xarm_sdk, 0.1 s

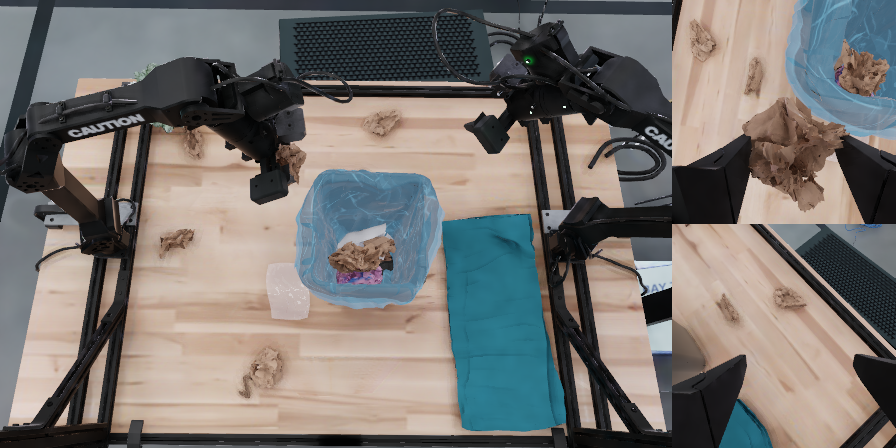R 176 -246 249, 36 45 -82, 78 -62 0, 79. L 66 89 259, 2 -42 -91, -99 -14 5, 56. Camera -298 11 1019, 32 0 -95, 1 -100 1
right.set_servo_cartesian([176.4, -245.8, 249.1, -179.8, -34.9, 51.3])
right.set_gripper_position(846)
left.set_servo_cartesian([66.3, 88.9, 259.4, 177.1, -24.5, -80.8])
left.set_gripper_position(592)

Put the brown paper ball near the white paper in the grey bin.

right.set_servo_cartesian([176.5, -245.8, 249.0, -179.7, -34.8, 51.2])
right.set_gripper_position(845)
left.set_servo_cartesian([48.5, 62.5, 276.0, 177.5, -28.9, -83.9])
left.set_gripper_position(155)
